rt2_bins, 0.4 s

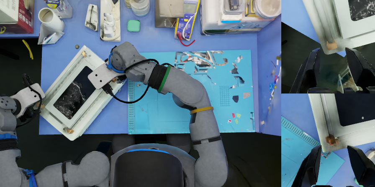R 264 119 142, -14 31 -94, 79 61 8, 43. L 164 371 142, 6 -10 -99, -83 -55 0, 40. Camera 146 8 847, 8 4 -100, 0 -100 -4

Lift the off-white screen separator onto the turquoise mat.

0 126 132 115 127 127 127 140 128 128 114 128 128 128 133
